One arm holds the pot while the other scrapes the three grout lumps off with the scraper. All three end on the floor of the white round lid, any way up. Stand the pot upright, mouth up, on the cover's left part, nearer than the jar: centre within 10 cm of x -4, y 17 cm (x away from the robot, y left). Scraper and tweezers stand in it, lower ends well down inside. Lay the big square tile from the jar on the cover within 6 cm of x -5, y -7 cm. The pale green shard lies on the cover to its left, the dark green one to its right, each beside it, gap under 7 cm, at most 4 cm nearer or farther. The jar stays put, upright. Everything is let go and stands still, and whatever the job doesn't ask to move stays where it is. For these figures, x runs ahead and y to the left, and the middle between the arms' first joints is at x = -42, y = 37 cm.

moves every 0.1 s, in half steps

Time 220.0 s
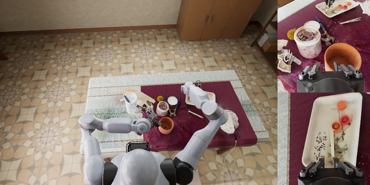C557 R618810440534587534492539408022e604699339 L541797375544578545572499431036e417747346

R502496502 L497504506
R500496502 L498502504
R500496502
R500496502
R500496502
hold
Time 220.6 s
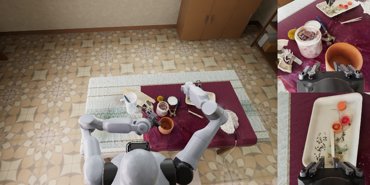C557 R618810440535587534492539408022e604699340 L540797375544578545572499431036e417747346

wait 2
R504522500 L511518511
R508544501500498500500 L524536522
R506548497 L530550521e527484516
R504536500 L528550522e528472518
R500524502 L518536525
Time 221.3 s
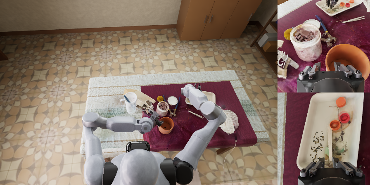C557 R619818440535587535493539408022e604703341 L546806381544578545572499431036e421745348

R500520500 L516530517
R498516500 L510516505e513466513
R498518500 L504508498e509452513
R498514500
R498512496
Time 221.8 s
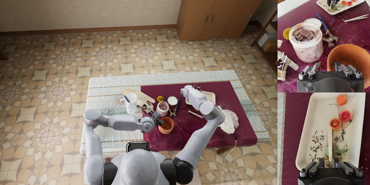C557 R620820441535587536493540409022e603705342 L547808383544578545573499431036e424739350

R497510492 L504502496
R497510492 L504500496
R497510492
R497510492
R497510492
R497510492
R497510492
R497510492
R497510492
R497508492
R497508492
R497504494498498500479 L500500500500500500464
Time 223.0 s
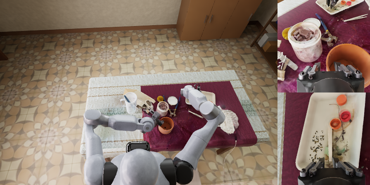C557 R619821441535587535493540409017e603705342 L547809382544578545572499431031e424739350

R497500494498498500479 L500500500500500500464
R500498496498500500488 L500500500500500500475e504480504
R502496498500500500493 L500500498498502500491e502480504
R502490500500500500493 L500500500500502502491
R502482502500500500493 L498502502500500502491
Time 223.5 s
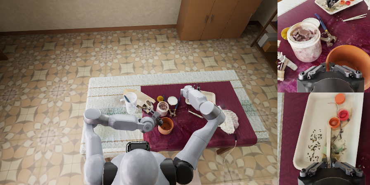C557 R619821440534588534493539408008e603704342 L548808382544578544572499430009e424736351

R504470504 L498504502
R505460506 L498508502e504480504
R505454506 L498508502e505474506
R505450506 L496506502
R504466504 L496506502
